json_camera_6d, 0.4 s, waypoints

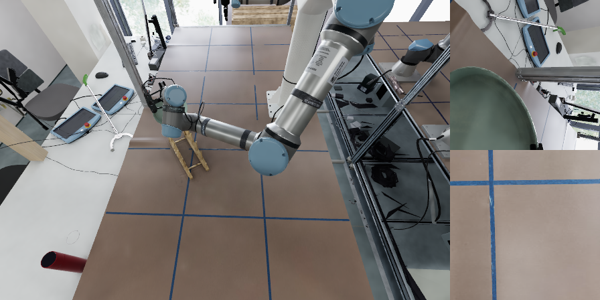R 14 -1162 1822, 9 54 83, 3 -84 54, 88. L -293 -266 1008, -39 -24 89, -33 -87 -37, 3. Camera 1013, -3 -58 -82
{"right": {"position": [0.014, -1.162, 1.822], "rotation": [-0.996, 0.022, 0.092, 0.032, -0.838, 0.544], "gripper": 0.088}, "left": {"position": [-0.293, -0.266, 1.008], "rotation": [-0.862, 0.435, -0.259, -0.326, -0.869, -0.372], "gripper": 0.003}}

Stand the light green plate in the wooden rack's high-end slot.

{"right": {"position": [0.014, -1.162, 1.822], "rotation": [-0.996, 0.022, 0.092, 0.032, -0.838, 0.544], "gripper": 0.088}, "left": {"position": [-0.290, -0.237, 1.037], "rotation": [-0.854, 0.451, -0.259, -0.330, -0.854, -0.401], "gripper": 0.000}}
